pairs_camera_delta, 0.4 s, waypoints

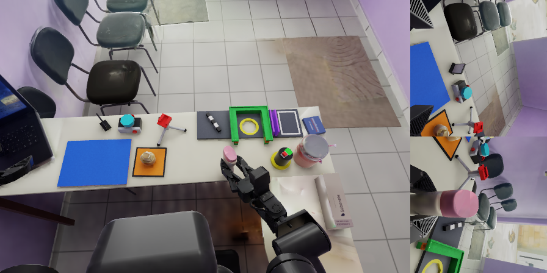R 77 82 840, -46 -54 70, 87 -44 23, 30. L -520 40 696, 29 -42 86, 93 32 -16, 103. Camera 919, 0 -45 -89

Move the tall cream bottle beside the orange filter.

R: position x=-73 y=+3 z=-5 rotation rx=+0.6 ry=-11.4 rz=-22.3 grip=-30
